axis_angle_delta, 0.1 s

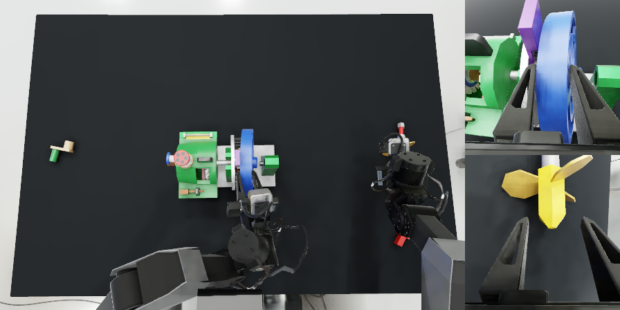R 411 -432 69, 51 -47 -72, -4 -85 52, 44. L 371 -26 167, 92 16 -35, 11 -98 -15, 27. Camera 325 3 853, 14 0 -99, 0 -100 0

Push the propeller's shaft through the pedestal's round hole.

right position: 0.0 0.0 0.0; rotation: 0.24 -0.94 0.22 0.1; gripper: 4.4
left position: -0.3 -0.6 0.1; rotation: -0.73 -0.29 -0.62 0.8; gripper: 0.0
